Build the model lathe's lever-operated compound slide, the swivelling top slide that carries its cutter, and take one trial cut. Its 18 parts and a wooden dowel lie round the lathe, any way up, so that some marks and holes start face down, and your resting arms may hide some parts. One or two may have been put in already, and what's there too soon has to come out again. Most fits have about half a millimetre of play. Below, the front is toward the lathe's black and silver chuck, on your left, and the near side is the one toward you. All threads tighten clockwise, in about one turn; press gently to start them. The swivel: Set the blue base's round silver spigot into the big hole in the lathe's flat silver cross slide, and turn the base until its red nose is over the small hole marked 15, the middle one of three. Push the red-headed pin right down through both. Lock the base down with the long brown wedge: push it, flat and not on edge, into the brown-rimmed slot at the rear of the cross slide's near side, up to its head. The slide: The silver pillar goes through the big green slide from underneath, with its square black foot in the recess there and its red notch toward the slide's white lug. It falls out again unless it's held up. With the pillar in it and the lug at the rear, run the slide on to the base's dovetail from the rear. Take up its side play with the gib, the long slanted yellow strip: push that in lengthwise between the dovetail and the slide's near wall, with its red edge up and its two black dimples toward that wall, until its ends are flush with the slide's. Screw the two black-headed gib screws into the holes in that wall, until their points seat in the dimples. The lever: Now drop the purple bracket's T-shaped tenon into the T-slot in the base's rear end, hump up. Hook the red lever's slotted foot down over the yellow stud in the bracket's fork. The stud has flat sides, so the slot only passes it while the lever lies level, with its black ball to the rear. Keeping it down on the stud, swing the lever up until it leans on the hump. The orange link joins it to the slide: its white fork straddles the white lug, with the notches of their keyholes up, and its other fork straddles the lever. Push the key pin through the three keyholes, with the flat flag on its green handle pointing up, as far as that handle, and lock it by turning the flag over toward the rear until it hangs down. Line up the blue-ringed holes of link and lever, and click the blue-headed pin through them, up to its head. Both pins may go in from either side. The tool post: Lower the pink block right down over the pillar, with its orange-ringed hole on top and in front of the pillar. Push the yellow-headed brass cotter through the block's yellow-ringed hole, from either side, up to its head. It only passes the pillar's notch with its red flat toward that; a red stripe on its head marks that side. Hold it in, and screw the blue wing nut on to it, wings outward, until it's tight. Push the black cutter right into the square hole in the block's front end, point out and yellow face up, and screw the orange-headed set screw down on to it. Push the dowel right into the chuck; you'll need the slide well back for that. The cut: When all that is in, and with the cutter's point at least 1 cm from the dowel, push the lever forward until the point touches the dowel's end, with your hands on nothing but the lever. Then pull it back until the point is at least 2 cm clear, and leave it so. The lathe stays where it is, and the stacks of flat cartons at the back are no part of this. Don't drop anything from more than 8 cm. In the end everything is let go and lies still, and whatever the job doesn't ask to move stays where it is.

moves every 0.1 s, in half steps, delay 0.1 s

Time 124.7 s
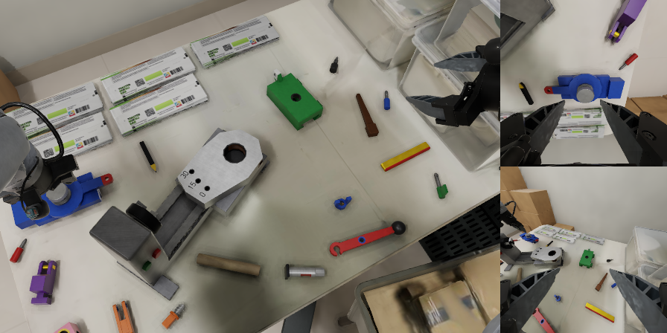C563 R561630355437556554565499576082e629597247 L405679333490597524409501459059e429567258

L484506499502500501500
L484506497
L486504497
L489502496
